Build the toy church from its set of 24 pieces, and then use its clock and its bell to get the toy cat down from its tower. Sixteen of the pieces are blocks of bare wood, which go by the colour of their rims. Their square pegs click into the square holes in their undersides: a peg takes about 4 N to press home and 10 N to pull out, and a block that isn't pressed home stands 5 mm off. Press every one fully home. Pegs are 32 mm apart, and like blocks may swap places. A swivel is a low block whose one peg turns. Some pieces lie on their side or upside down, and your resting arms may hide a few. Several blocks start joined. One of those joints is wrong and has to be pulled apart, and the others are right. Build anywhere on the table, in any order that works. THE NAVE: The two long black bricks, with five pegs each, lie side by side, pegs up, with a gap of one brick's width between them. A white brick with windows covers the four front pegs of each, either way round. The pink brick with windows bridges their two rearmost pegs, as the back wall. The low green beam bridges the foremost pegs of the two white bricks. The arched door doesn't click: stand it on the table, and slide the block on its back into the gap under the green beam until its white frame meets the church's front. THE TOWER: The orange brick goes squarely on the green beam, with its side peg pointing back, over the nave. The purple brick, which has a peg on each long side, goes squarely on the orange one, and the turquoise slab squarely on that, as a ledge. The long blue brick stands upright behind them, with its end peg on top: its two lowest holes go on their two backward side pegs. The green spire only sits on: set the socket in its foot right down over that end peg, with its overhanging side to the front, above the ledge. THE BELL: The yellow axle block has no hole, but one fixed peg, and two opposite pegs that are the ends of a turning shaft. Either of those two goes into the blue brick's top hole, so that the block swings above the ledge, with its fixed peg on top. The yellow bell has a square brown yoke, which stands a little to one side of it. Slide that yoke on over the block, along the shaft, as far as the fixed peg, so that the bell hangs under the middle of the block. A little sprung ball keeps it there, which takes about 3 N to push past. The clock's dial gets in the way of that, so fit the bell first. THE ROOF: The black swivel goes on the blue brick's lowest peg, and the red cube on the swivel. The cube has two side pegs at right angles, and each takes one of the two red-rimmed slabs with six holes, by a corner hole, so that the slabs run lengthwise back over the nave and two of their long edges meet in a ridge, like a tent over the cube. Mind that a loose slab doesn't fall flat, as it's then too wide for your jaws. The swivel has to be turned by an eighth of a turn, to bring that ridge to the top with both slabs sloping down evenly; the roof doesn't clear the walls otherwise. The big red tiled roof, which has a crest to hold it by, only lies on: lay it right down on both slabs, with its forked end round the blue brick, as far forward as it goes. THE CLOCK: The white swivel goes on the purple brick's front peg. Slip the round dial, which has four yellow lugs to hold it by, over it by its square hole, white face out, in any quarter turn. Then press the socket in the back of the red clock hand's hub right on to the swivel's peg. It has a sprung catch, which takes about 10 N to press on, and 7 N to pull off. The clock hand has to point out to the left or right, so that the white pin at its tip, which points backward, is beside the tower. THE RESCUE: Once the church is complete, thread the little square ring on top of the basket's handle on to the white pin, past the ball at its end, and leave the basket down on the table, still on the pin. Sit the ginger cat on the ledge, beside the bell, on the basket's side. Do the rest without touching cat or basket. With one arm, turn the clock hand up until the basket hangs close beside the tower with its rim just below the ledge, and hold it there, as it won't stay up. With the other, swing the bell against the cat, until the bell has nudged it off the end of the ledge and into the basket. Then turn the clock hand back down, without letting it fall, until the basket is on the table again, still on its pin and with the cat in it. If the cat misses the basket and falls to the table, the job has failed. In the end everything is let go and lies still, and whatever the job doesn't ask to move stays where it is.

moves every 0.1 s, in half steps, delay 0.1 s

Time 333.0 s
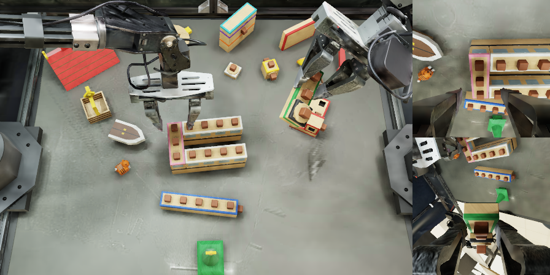C567 R535635328441573465581552473031 L483683335502597475401500490047

L497464506507526490500
L499470501507522490500
L500476497507526490500
L499478490511536489500
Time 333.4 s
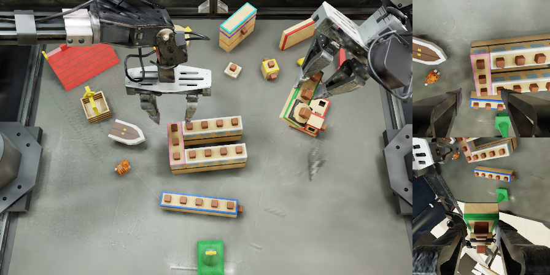C567 R535635328441573465581552473031 L481680337502597478400502500047

L499482490509528492500
L496484487509530492500
L494486489509532492500
L493488490507528493500
